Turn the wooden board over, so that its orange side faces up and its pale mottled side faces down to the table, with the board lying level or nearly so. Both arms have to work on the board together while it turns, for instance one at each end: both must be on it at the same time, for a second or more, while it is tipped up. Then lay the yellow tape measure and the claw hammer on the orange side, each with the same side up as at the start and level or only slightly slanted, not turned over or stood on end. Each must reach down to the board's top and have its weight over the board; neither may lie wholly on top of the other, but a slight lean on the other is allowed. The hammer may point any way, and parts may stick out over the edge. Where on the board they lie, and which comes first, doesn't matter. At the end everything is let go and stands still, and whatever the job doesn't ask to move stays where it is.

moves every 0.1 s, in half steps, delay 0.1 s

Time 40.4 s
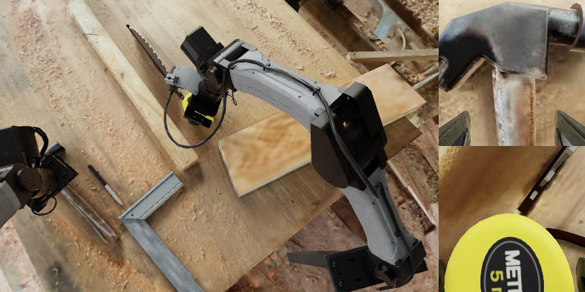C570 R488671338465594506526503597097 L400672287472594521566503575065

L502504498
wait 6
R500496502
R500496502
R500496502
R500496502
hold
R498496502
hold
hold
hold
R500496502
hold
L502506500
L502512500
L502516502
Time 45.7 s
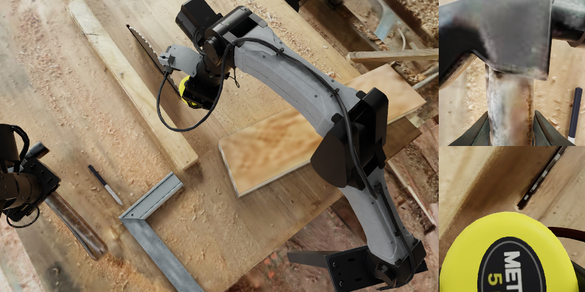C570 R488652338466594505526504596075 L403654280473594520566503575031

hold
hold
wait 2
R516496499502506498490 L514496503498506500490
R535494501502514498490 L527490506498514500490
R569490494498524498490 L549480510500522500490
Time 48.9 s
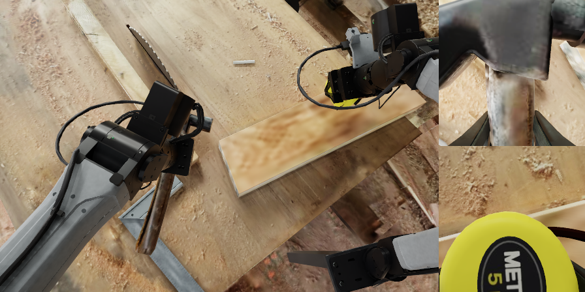C570 R575649339488593535598505521075 L479641303505593537597505475031

R584526479499536496490 L580518507490540498490
R564528477497528493490 L583524505490542498490
R545528481499520494490 L587530506488544498490
R535528479499516496490 L581530505491540496490
R528532475497514495490 L585534501489544496490
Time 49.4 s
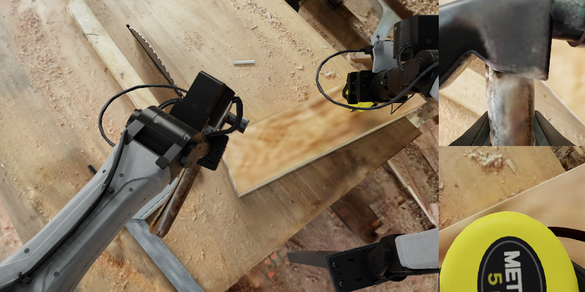C570 R585655339493592537600505507075 L496643307512593534588506452031

R521534476495510495490 L587534502489546496490
R517532477495510495490 L583532503491542496490
R517528477495508495490 L586534499491544496490
R517526477493508494490 L588538498489546496490
R517526475493508494490 L582534499489542496490
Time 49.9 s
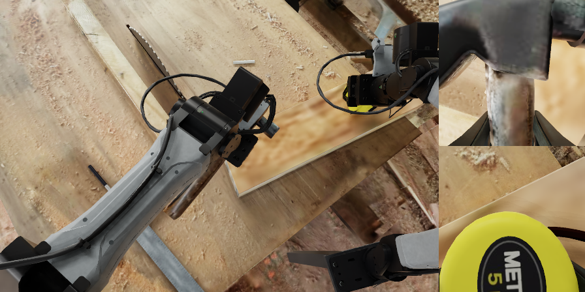C570 R585657339493592539600505507075 L512647311518593531575507434031

R517524477493508494524 L582542497489544496490
R517524477493508494524 L584546497489546496490
R517522477493508494520 L577544495489542494490
R517522475491508494500 L568552490487540493490
R515518477493508496500 L560558486487536493490
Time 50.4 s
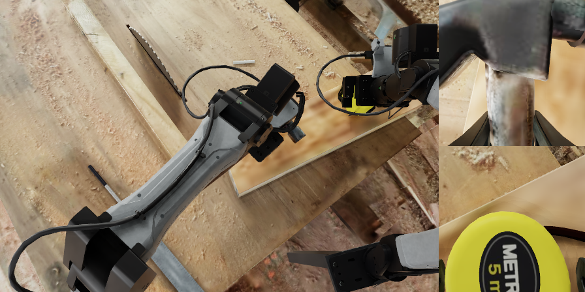C570 R586658338494592538600504505097 L524653314522594527561508421031

R511490484495506497500 L546558487487528493490
R506466489 L532558482487520493490
R503432495 L524542483488516491490
R502396511510500500500 L518530481488512491490
R500394518514500501500 L514532474485512493490
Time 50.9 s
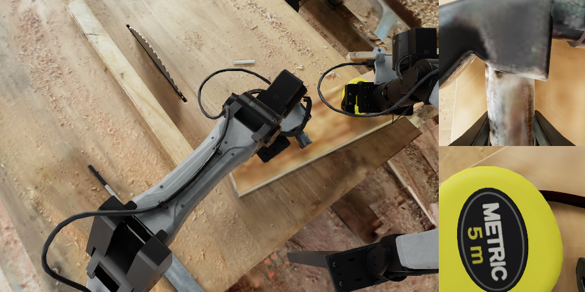C570 R588653333496595531600503503097 L529658316524593526554509417031

R500400510514500501500 L512532474485510493490
R498416498510500500500 L512532472483510494490
R499424494510500500500 L508534469482510496490
R498426500512500500500 L508532469482510496490
R498434500510500500500 L508532471482508496490
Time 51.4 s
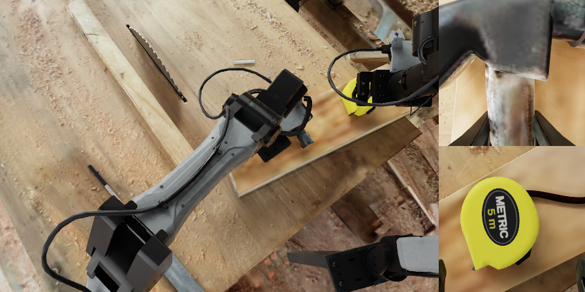C570 R588642330497595532600503502097 L530659315526593524553507415031

R499448504510500500500 L505528477486506497490
R500452502508498500500 L504520482490504498490
R498456500508498502500 L502508490495502497490
R498454500508498500500 L502508492
R498452502510500500500 L501506494
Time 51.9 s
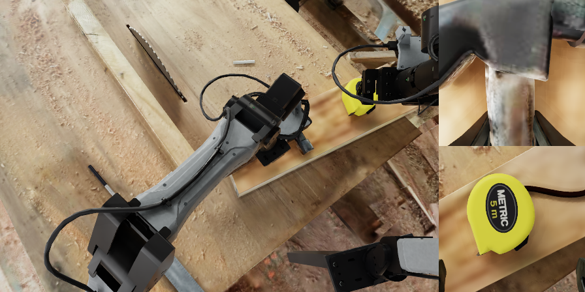C570 R588638329497595532600503502097 L530662313527594520552503414031

R498452500510498500500 L502506492
R498454500510498500500 L501506494
R497460504508498502500 L501506494
R496464507508498502500 L501506494
R496468507508498502500 L501506494
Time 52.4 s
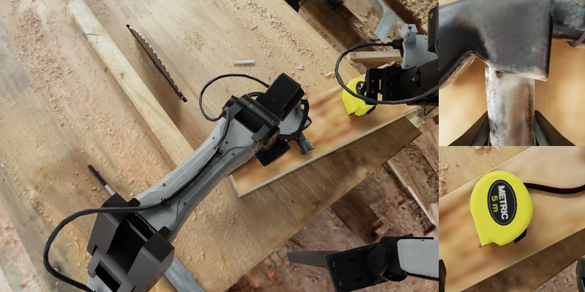C570 R588636328497594533600503502097 L530662313528594520552503414031

R496472507508498502500 L501506494
R496472507508498502500 L501506494
R497472505508498502500 L501506494
R497476505506498501500 L501506494
R497484504 L501506494
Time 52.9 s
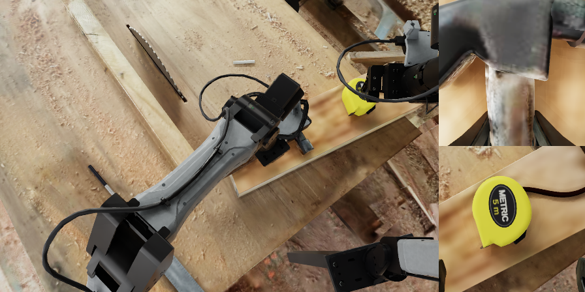C570 R588633329497593536600503502097 L530662313528594520552503414031

R498494502 L501506494
L501506494
L501506494498502502531
L501506494498502502531
L499506496498500502525
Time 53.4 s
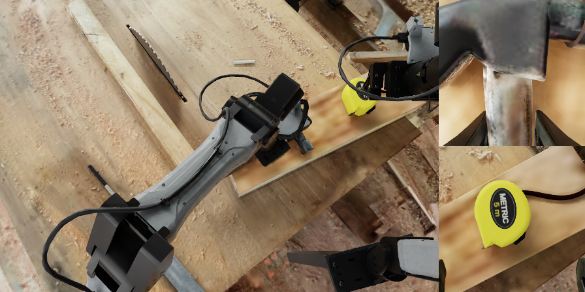C570 R588632329497593536600503502097 L532661311531593517550500413060

L488508508503496507500
L488508508503496507500
L488508508503496507500
L488506508503496507500
L488506508503496507500
L485488501501498506500
L482472496501498504500
L473442490
L467412483
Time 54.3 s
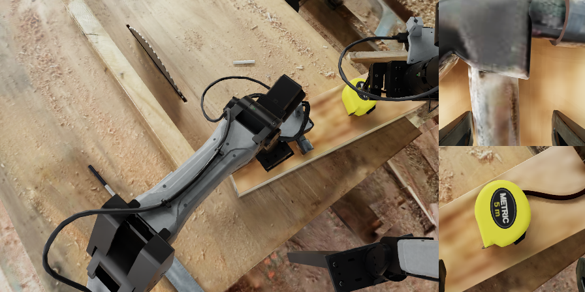C570 R588632329497593536600503502097 L530661310528595515550499413061

L457384481507498497500
L448366483512498492500
L451376490512498492500
L457398493510500492500
L476436499508500493500
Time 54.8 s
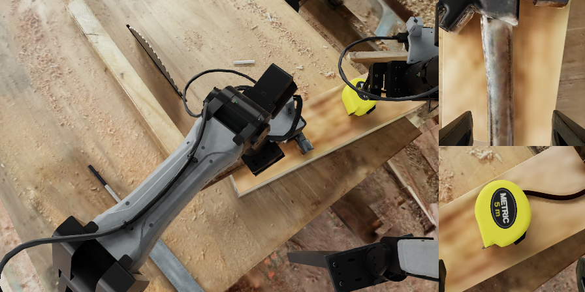C570 R588632329497593536600503503097 L521644305527595516551500414061

L488460500507502495500
L494468501505500497500
L494466501505500495500
L497464504507500495500
L497464504508500493500
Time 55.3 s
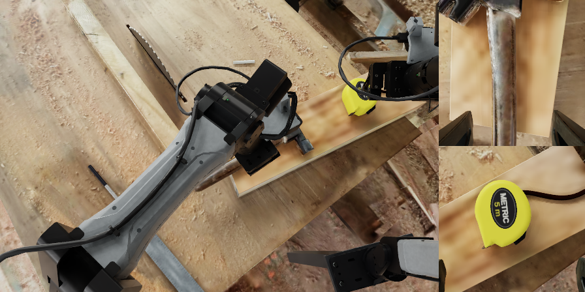C570 R588632329497593536600503503097 L520644304527595516551500414061

L497466504507500495500
L499472504505500495500
L499486504
L499496504
L501496504
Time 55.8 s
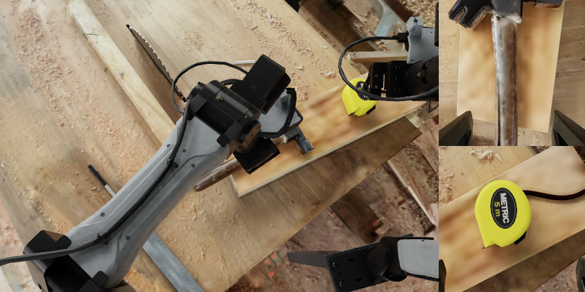C570 R588632329497593536600503503097 L519640305528594518551501414061

L502498502
L504496503
L504496503
L504498503
hold
L500506500
